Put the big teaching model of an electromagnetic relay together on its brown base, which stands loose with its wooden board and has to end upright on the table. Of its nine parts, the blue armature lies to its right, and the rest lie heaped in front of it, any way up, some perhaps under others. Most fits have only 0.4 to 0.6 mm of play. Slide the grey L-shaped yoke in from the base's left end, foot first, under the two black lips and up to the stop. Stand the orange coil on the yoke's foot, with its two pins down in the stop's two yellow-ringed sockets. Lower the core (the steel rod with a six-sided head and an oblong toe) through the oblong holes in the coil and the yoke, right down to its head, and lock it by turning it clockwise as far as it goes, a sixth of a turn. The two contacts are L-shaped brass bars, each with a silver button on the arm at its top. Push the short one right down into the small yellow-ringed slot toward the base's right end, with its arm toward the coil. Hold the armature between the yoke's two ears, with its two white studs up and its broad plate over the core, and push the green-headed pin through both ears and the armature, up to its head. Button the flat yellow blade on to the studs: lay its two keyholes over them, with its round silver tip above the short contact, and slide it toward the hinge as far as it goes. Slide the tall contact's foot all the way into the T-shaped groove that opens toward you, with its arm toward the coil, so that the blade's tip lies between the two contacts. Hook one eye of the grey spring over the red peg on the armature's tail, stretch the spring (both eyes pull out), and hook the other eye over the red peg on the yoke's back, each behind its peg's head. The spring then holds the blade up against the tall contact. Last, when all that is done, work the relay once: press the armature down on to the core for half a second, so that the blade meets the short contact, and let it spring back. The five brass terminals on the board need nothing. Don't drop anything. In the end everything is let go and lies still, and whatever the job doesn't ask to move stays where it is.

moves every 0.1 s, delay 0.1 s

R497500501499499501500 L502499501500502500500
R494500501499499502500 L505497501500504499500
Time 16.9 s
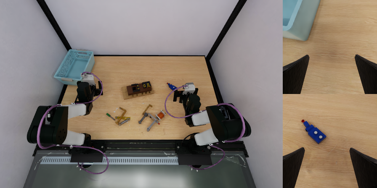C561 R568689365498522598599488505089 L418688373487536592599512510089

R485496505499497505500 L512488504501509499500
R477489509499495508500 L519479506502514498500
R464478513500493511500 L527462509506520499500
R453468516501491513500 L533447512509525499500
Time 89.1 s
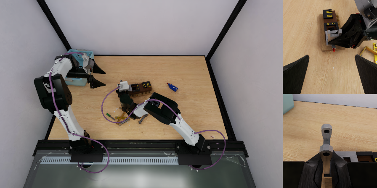C561 R466688376477498597597502523010 L446663370596524513514497401089

R510514500497501496491
R510514500497501496491
R509514500497501496491
R509513500497501496491
R509513500497501496491
R508512500498501497491
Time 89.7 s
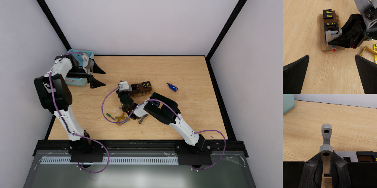C561 R466689376476498597597502524010 L446663370596524513514497401089

R505508501
R502504501
R501503501
R501502501
R501502500
R501502501
R501502500
R501502500
R501502501
R501502501
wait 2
R497499498
R494496496
R491496496
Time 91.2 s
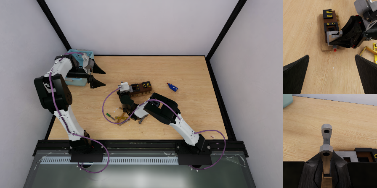C561 R467691375476500597597500524010 L446663370596524513514497401089

R489496497500500499491
R489493499
R488491499
R488489498
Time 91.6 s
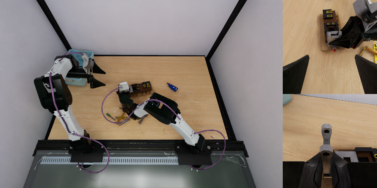C561 R467692376477502597597499523010 L446663370596524513514497401089

R488487497
R490488498
R493489499
R494490499
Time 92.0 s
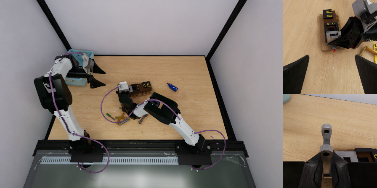C561 R467692376478502597597498522010 L446663370596524513514497401089

R495492499
R496493499
R496493499
R496493499
R495493498
R495493498
R495493498
R495493498
R495493498
R496494499
R497494499
R498495500
R499497500
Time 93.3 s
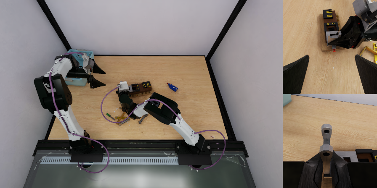C561 R467691376477501597597499523010 L446663370596524513514497401089

hold
hold
hold
hold
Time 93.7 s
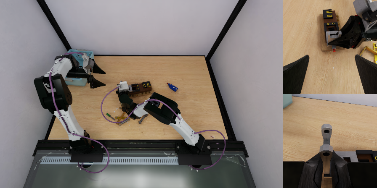C561 R466690376477500597597499523010 L446663370596524513514497401089

R500500499
R500499499
R496497498501498502491
R492495497501496503491
R497500498500498502491
R502505498499501500491
R508509500498504498491
R512512501497506496491
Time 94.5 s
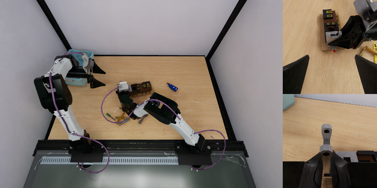C561 R466690376475500597597500525010 L446663370596524513514497401089

R507508501498504498491
R502504500499500500491
R497501499500497502491
R494498499501495503491
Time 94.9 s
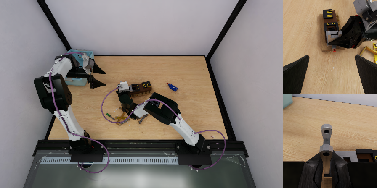C561 R467691376476500597597500524010 L446663370596524513514497401089

R498500500500498502491
R503503501499502500491
R509508502498505498491
R513511502497507496491
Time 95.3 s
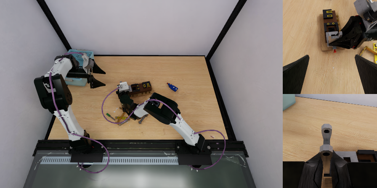C561 R466690375474500597597500526010 L446663370596524513514497401089

R509508502498504498491
R503505501499501499491
R498501500500498501491
R494497499501496503491
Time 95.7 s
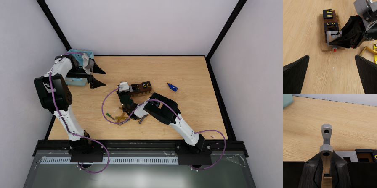C561 R467691375476500597597500524010 L446663370596524513514497401089

R499500500500498501491
R505504501499501500491
R506506501
R505504501
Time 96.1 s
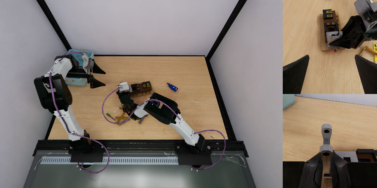C561 R466691375474500597597500526010 L446663370596524513514497401089

R504502502
R503502502
R503502502
R503502502
R503502502
R503502502
R503502502
R502502501
R501502500
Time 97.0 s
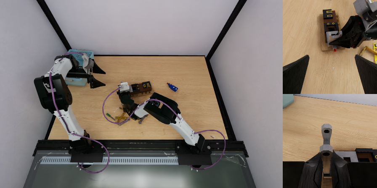C561 R467691375475500597597500525010 L446663370596524513514497401089

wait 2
R498498499500499500491
R497495499501498501491
R499497500500499500491
R501499500500501499491
R504501501500502498491
R506503501499503497491
R505502502500502497491
R504501502500501498491
R503499502500500499491
R503498502501499499491
R506499502500500499491
R510500503500502498491
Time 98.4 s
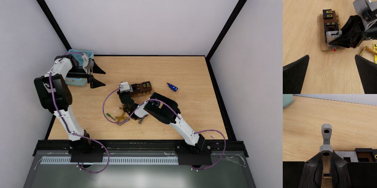C561 R467691376475500597597501525010 L446663370596524513514497401089

R511500503
R511500504500502498491
R511500504500502497491
R511500504499503497491
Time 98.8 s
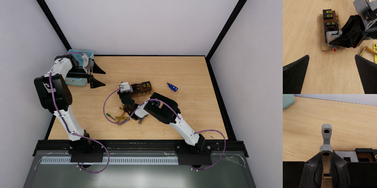C561 R467691375474499597597501526010 L446663370596524513514497401089

R511501504499503497491
R511501504499503497491
R511501504499503497491
R511501504499503497491
R510501504499503497491
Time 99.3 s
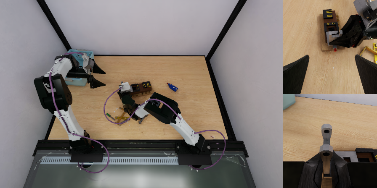C561 R467691375473499596596501527010 L446663370596524513514497401089

R509501504499503497491
R506500503500503498491
R498499499
R492499497
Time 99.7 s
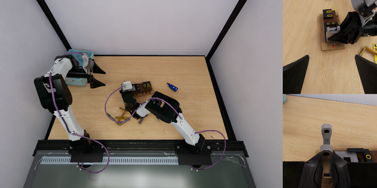C561 R472692377478501598598499522010 L446663370596524513514497401089

R492499497
R492499497
R493499497
R494499498
R495499499
R495499499
R495499499
R495499499
R497497499
R499495500
R501497500
R504499500500499500491
R507501500500500499491
R509502500499501498491
R508501499500499499491
R507499499500498500491
R506498498501497501491
R506496499501496501491
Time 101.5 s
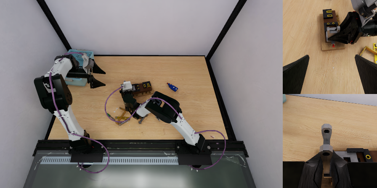C561 R472692377478501598598499522010 L446663370596524513514497401089

R509498499501498501491
R512499500500499500491
R516501501499501499491
R518502502499503498491
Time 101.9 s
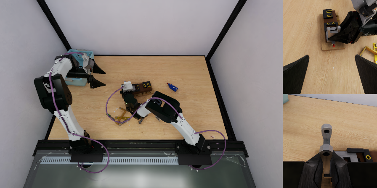C561 R472692377475500597597499525010 L446663370596524513514497401089

R516501502499502499491
R515499502500502500491
R515499502
R515499502
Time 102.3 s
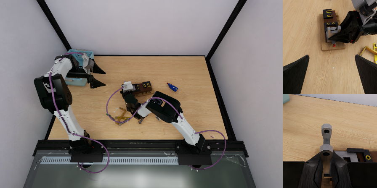C561 R472692377474500597597499526010 L446663370596524513514497401089

R515499503
R515499503
R514499503
R512499503500503500491
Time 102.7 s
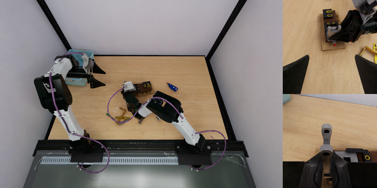C561 R473692377473501596596499527010 L446663370596524513514497401089

R508499503
R504499502
hold
hold
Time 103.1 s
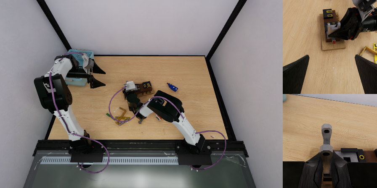C561 R476692377475501597597499525010 L446663370596524513514497401089

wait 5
R498497499501499501491
R497496499501498501491
R500497499
R502499500500500500491
R502499499
R502499499
R502499499
R502499499
R502499499
R502499499
R502499500
hold
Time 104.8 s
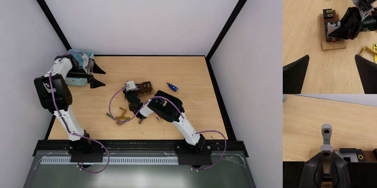C561 R477692377476501597597499524010 L446663370596524513514497401089

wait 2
R499497499501498501491
R497495499501497501491
R499497499501498500491
R501498500500500500491
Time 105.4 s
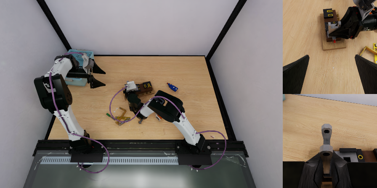C561 R477692377475501597597499525010 L446663370596524513514497401089

hold
hold
hold
R500498501
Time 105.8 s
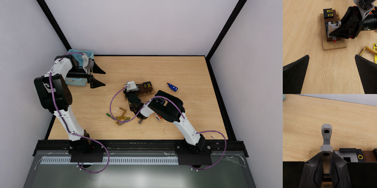C561 R477692377475501597597499525010 L446663370596524513514497401089

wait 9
R500498500500500500516
R500498499500500500516
R500497496500500500514
R495502490
R496507480499498502500
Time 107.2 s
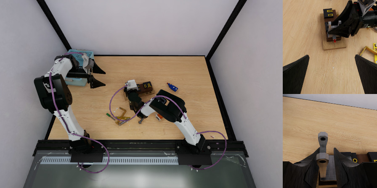C561 R479688378478500597597497522025 L446663370596524513514497401089

R499506473499498502500
R502506465
R504506461
R503507462
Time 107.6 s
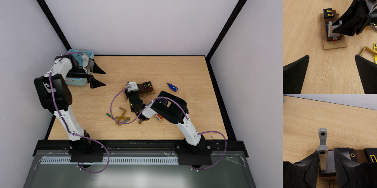C561 R480687374477500597597497523025 L446663370596524513514497401089

R501507463498499502500
R498509471498498502500
R496509477498497502500
R491512482497495499500
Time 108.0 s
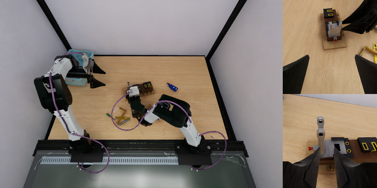C561 R484686365480501598598495520025 L446663370596524513514497401089

R486515482497493496500
R483519478495489487500
R481524474492487478500
R481526470490484469505
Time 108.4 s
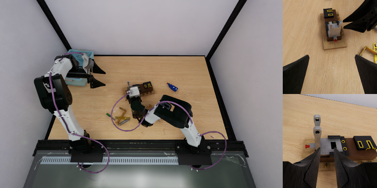C561 R486686363481503598598490519025 L446663370596524513514497401089

R480527467488481464505
R480526465487479460507
R480526463486477457500
R481522462485475456506
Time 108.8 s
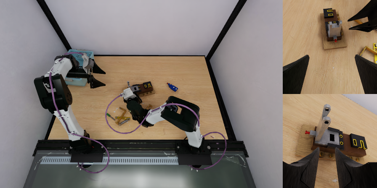C561 R486687358475517595587461530031 L446663370596524513514497401089

R482517462484474456500
R489512461482474456505
R494510459481474456500
R503509456479473455505
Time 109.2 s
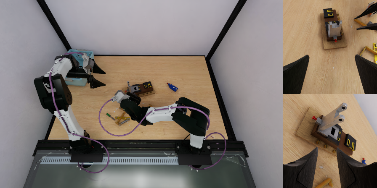C561 R484684352471537588560435548037 L446663370596524513514497401089

R510510454478472454500
R520510451476471453506
R527509450474471453500
R535510449472471454506
